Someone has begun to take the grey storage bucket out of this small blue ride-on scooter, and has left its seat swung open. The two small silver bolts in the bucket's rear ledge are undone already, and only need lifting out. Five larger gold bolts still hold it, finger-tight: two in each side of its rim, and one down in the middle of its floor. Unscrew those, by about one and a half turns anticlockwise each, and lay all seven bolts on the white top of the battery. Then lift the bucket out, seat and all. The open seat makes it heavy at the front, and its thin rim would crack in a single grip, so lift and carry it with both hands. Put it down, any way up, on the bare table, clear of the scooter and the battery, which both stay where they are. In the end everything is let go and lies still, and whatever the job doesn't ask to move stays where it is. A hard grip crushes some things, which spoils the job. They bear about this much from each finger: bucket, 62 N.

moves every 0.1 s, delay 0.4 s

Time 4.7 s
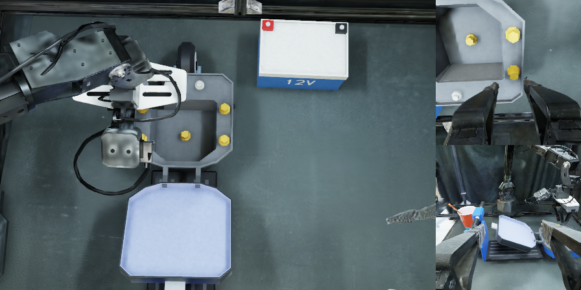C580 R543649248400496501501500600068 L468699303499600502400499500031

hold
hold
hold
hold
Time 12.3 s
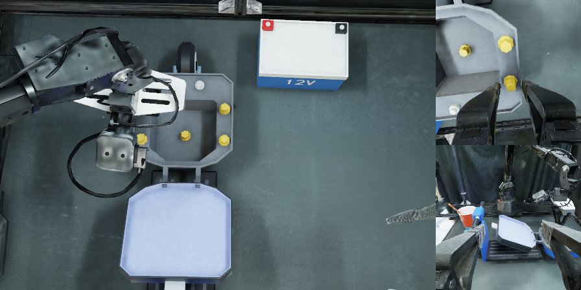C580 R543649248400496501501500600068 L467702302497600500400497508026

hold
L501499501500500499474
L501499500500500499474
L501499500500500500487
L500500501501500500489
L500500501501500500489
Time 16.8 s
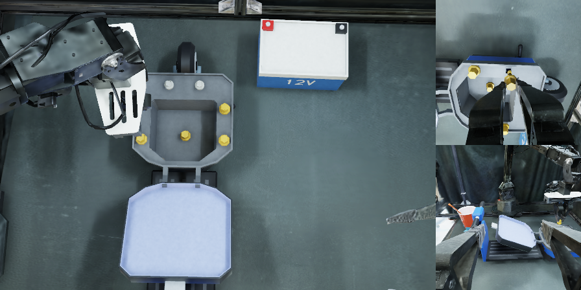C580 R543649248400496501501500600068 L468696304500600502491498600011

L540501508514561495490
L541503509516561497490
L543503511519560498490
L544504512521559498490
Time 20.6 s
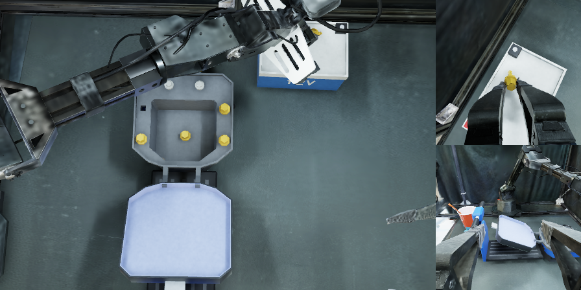C580 R543649248400496501501500600068 L535700332562572532549498413017

hold
L499491499501501501500
L498484498502502502500
L480479493509516514500
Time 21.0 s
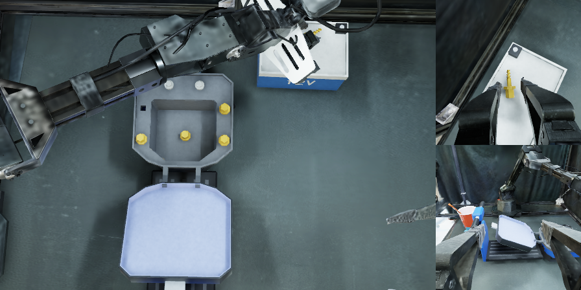C580 R543649248400496501501500600068 L535700332562572532549498413023

L465473487516531524500
L452474481518541531500
L445483478517545533500
L442490477514549533500
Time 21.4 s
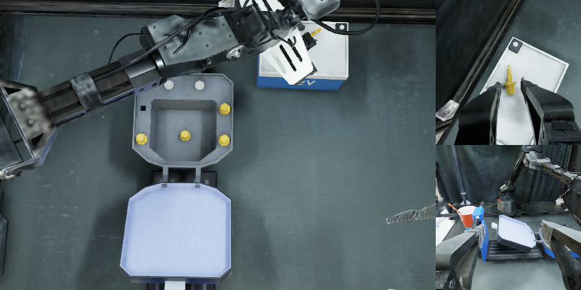C580 R543649248400496501501500600068 L533701331559575531545502411023

L442491476512551532500
L441493476508552530506
L441494476505553529506
L441494476501555526505
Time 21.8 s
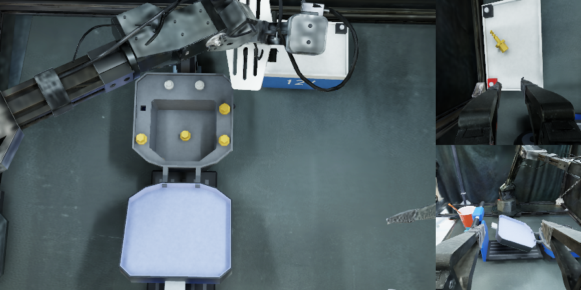C580 R543649248400496501501500600068 L517696325542588522486530406023

L441495475498556525500
L450505479496546520500
L459515482495537516500
L476521489496520509500
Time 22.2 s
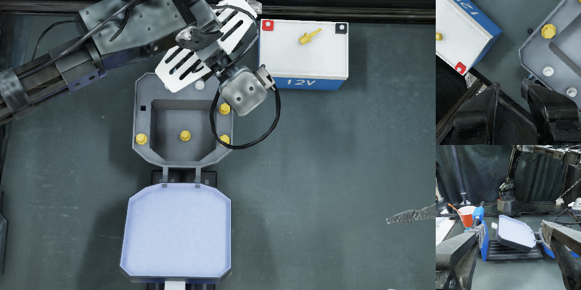C580 R543649248400496501501500600068 L496694318519598511420522444029

L488523494498507504500
L496520497
L498519498
L497514497
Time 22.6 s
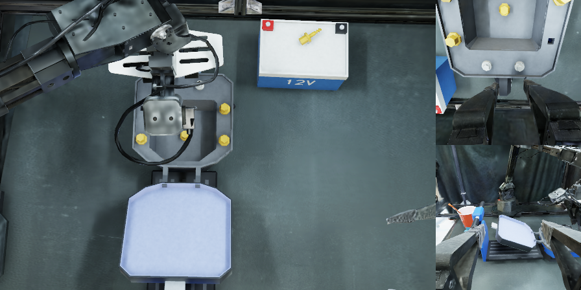C580 R543649248400496501501500600068 L480696313500600502400500497030

L497510497
L497508497
L498507497
L498506498
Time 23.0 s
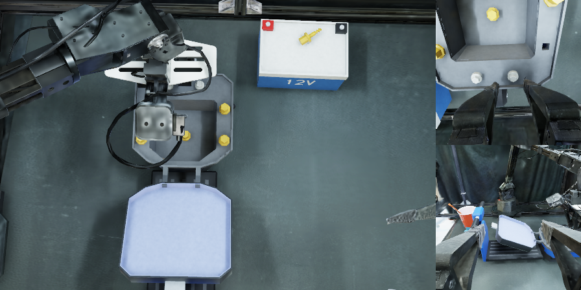C580 R543649248400496501501500600068 L478701312500600502400500500030

L498506498
L498506498
L498503498
L499502498
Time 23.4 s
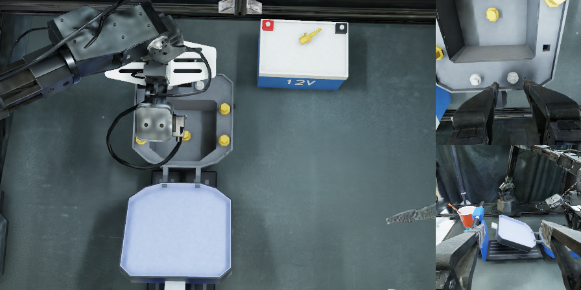C580 R543649248400496501501500600068 L478702312500600502400500500030

hold
hold
hold
L500500500500500500469
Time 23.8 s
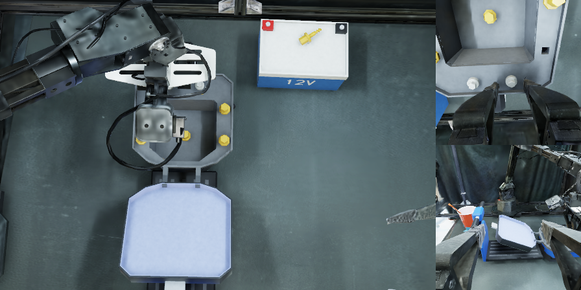C580 R543649248400496501501500600068 L478703312498600501400498500030

L501501500500500500469
L500500500500500500483
L500500500500500500487
L501500500500500500487
L501500500500500500487
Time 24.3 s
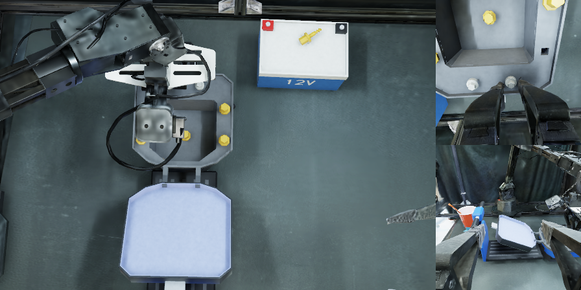C580 R543649248400496501501500600068 L477703312498600501400498500015

L501496500
L501492500
L500486501
L501481501
L501484500
L501487501
L501489501
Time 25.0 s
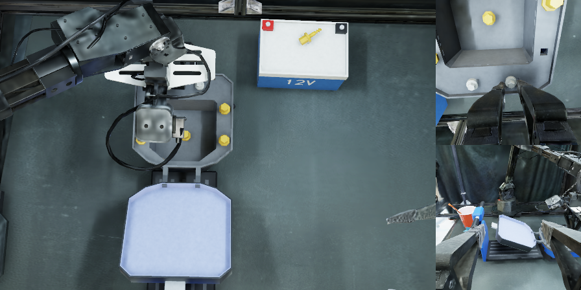C580 R543649248400496501501500600068 L477703312498600500400498500013

L502490501
L502490501
L502490501
L501491501
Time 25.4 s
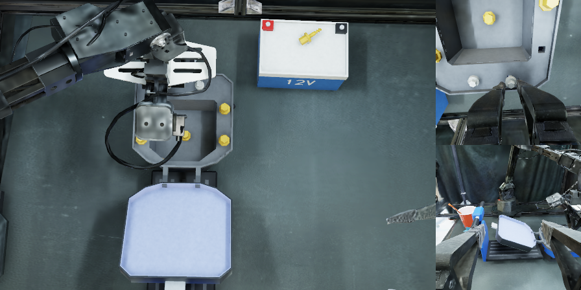C580 R543649248400496501501500600068 L477701312497600499400497500013

L502493501
L502496501
L501498501
hold
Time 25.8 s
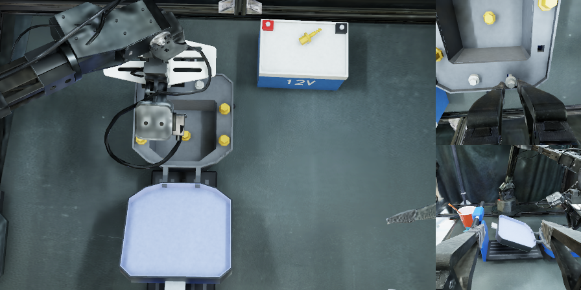C580 R543649248400496501501500600068 L477700312497600500400497500013

hold
hold
hold
L504495501500495499490
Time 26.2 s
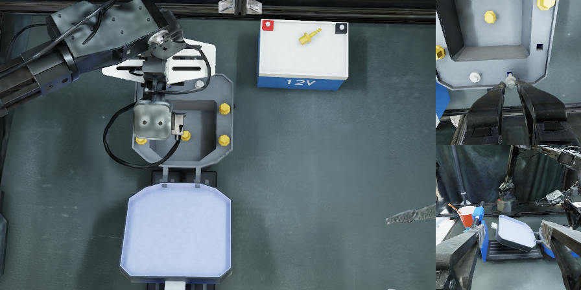C580 R543649248400496501501500600068 L477699312497600500400497500013

L508489502501490497490
L526488505501470491490
L541492506501453485490
L552497507499444481490
L555503507497442480490
L559503508494443478490
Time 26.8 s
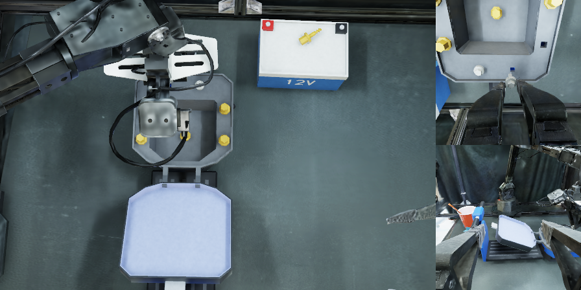C580 R543649248400496501501500600068 L479696313500600501401501488013

L561504509492445476490
L567504511490448472490
L573504512490451468490
L579505513490458466490
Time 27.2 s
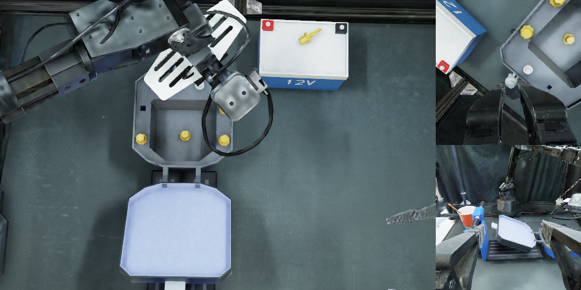C580 R543649248400496501501500600068 L496693315519598508435519426013

L582504513491465466490
L570512511492474471490
L558519509493480475490
L535522506496489485490
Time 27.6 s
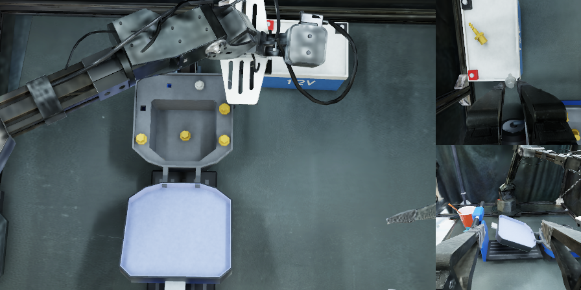C580 R543649248400496501501500600068 L519694319542589518504518402013

L518522504499496493490
L508513502
L504506500
L503503500
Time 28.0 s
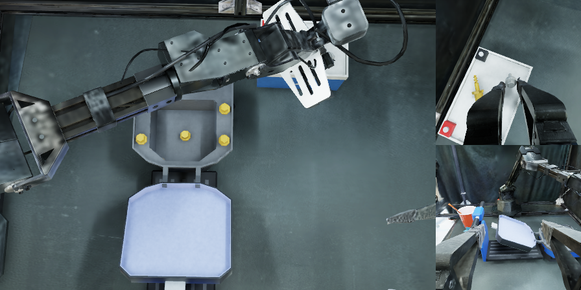C580 R543649248400496501501500600068 L542699321562574526539500408013

L502502499
L502503499
L502503499
L502503499
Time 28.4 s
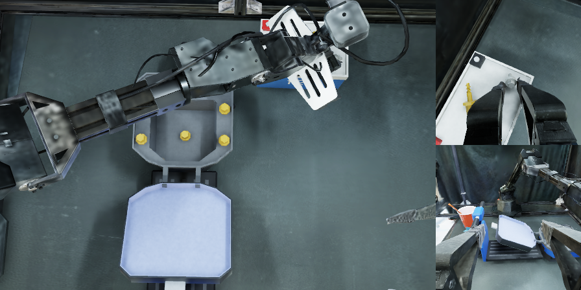C580 R543649248400496501501500600068 L545703322564572527541498409013

L501502500
hold
hold
hold
hold
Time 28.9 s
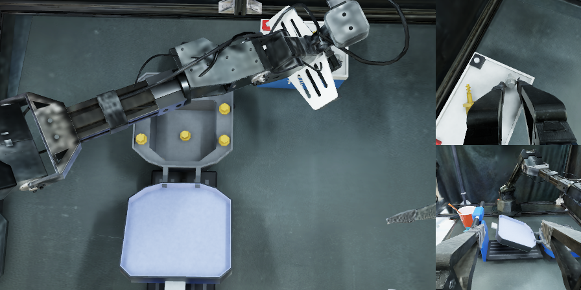C580 R543649248400496501501500600068 L545703322564572527541498409013

L500501500500500500514
L500501499500500500510
L499501500500500500508
L500498500
hold
L500498499
L499490500
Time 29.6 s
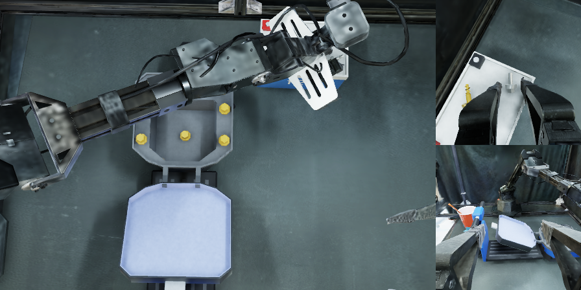C580 R543649248400496501501500600068 L545704322564572527542498409023

L499483500
L486473496507511510500
L473463494514523519500
L458464491519536526500
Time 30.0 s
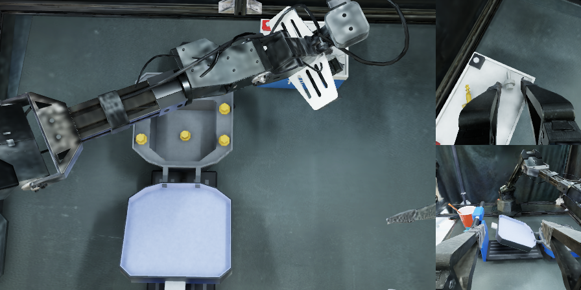C580 R543649248400496501501500600068 L545704322564572527542498409023

L449472491520543530500
L441483492518547532500
L437491493515549533500
L437492493511551531506
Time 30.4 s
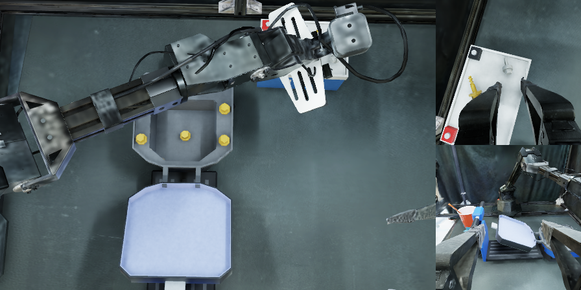C580 R543649248400496501501500600068 L539700319556580523521513403023

L437493491508553530506
L437493491504554527505
L437493490501555526500
L444503492498547522500
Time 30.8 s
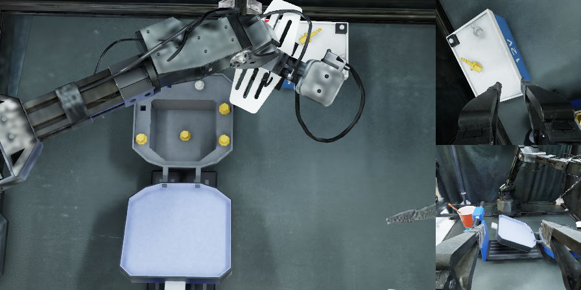C580 R543649248400496501501500600068 L520696316534593514451530418024

L453511493496538518500
L471518496496521510500
L484521498497508505500
L492519500
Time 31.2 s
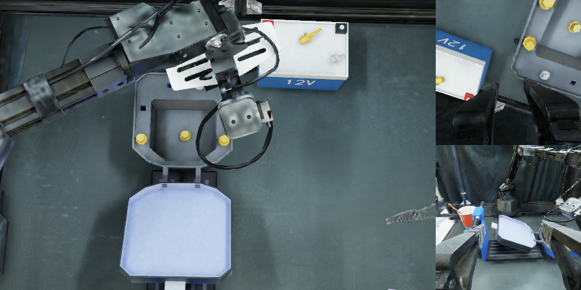C580 R543649248400496501501500600068 L499695313509599505404510475030

L494517501
L494512501
L494508501
L495506501
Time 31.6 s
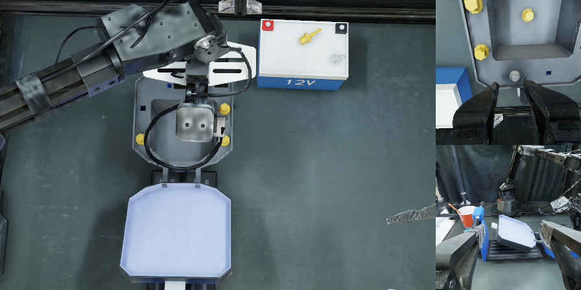C580 R543649248400496501501500600068 L491700311499600501400499500030

L495505501
L495505501
L495504501
L496505500
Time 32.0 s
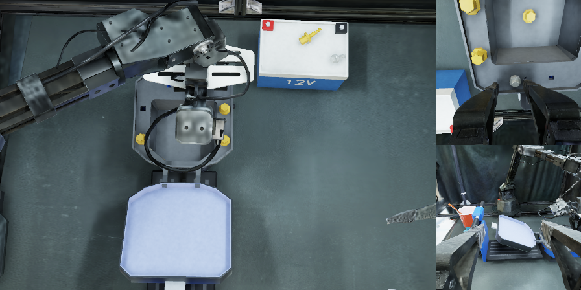C580 R543649248400496501501500600068 L491702311499600501400499501030

L498503500
hold
hold
hold
hold
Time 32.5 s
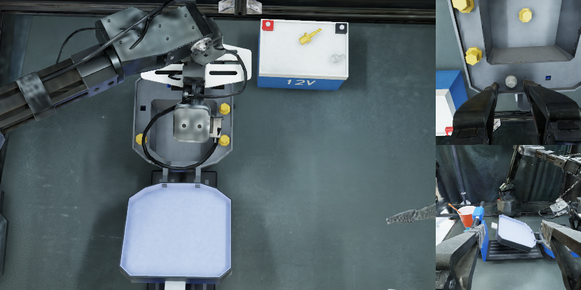C580 R543649248400496501501500600068 L490703312498600500400498500030

L501500500501500499470
L500500500500500499470
L500500500500500500483
L500499500500500500487
L500498500500500500487
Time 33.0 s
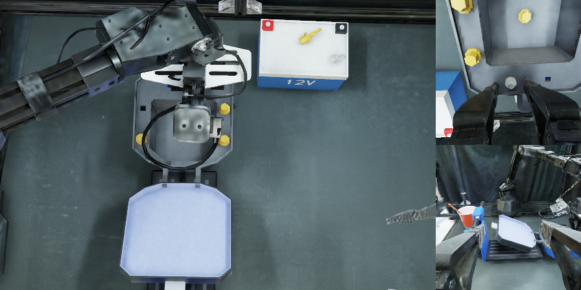C580 R543649248400496501501500600068 L490704312498600500400498500023

L501499500500500500487
L501494500
L500490501
L501486501
L501481501
L501484501
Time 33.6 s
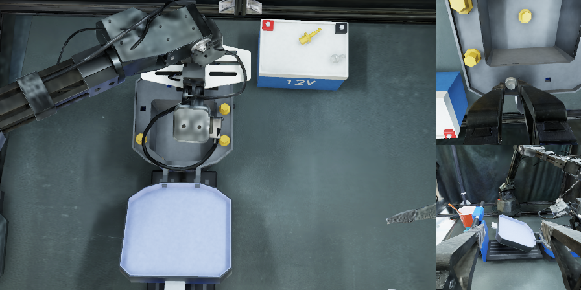C580 R543649248400496501501500600068 L489704312498600500400498500013

L501488501
L501492501
L501492501
L501491501
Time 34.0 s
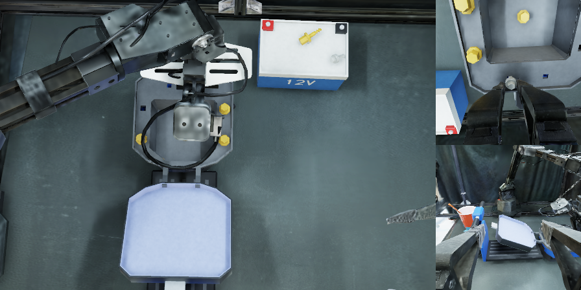C580 R543649248400496501501500600068 L489701312497600499400497500013

L501492501
L501493501
L501494501
L502497501
L502498501
hold
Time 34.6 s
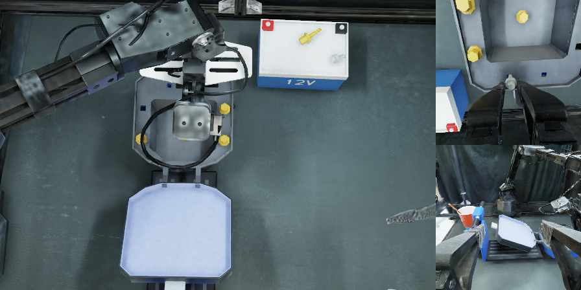C580 R543649248400496501501500600068 L489700311497600499400497500013

hold
hold
hold
hold
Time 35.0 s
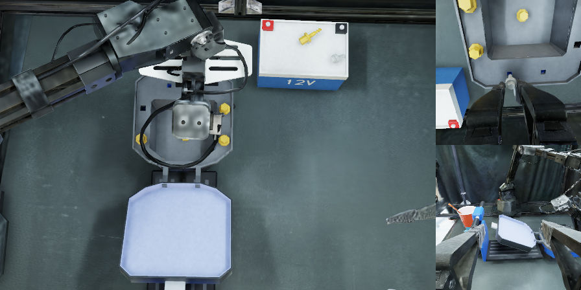C580 R543649248400496501501500600068 L489699312497600500400497500013

L504495501501494498490
L506489501501489497490
L517488504502470491490
L527489506502454486490
L535493506501446482490
L537496505499446481490
L539500505496447479490
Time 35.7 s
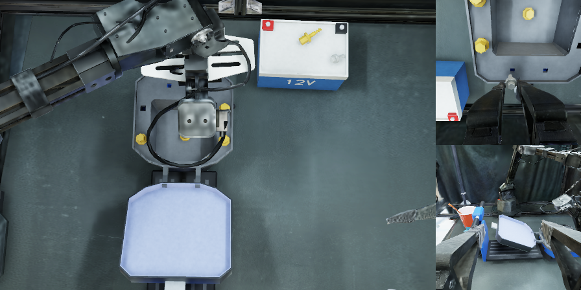C580 R543649248400496501501500600068 L491697313500600501401500489013

L540504507494448477490
L545506508491450474490
L548507509490451471490
L556507511489454467490
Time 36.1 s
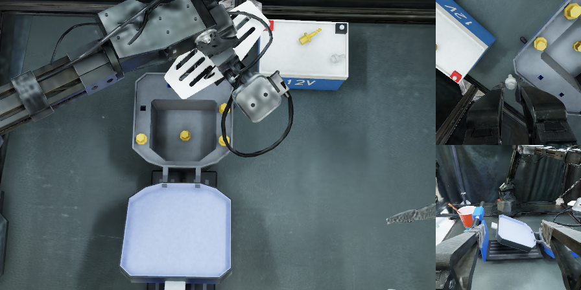C580 R543649248400496501501500600068 L502693315518598509432518429013

L562509512488458463490
L556518510490468467490
L547525509492477472490
L527529504495488485490
